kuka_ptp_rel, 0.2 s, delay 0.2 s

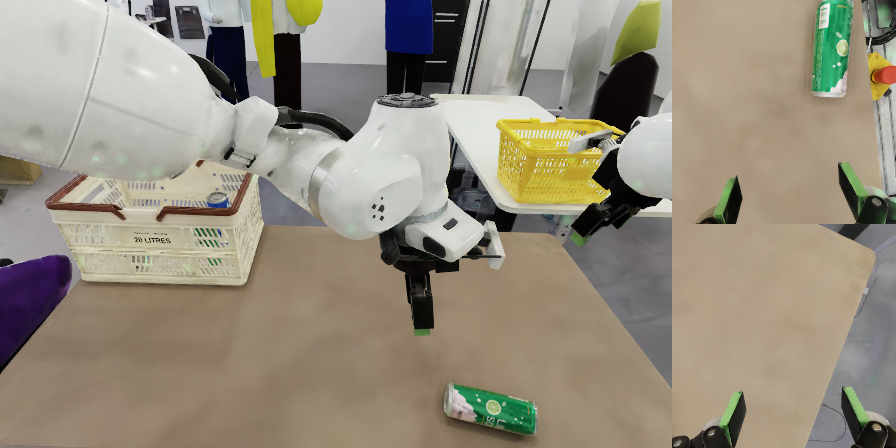R joints 2 -28 -8 -147 -5 137 -25, 465 -456 217, 30 -4 -95, 40 -90 17, 88. L joints -49 7 -8 -115 -5 131 40, 323 -120 154, 0 -19 -98, -100 4 -1, 87. Camera -89 15 612, 82 0 -58, 2 -100 2

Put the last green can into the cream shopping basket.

L: PTP_REL {A1 -2.88, A2 5.23, A3 -1.39, A4 5.02, A5 2.16, A6 -0.78, A7 -0.73}
L: GRIP(87.6)
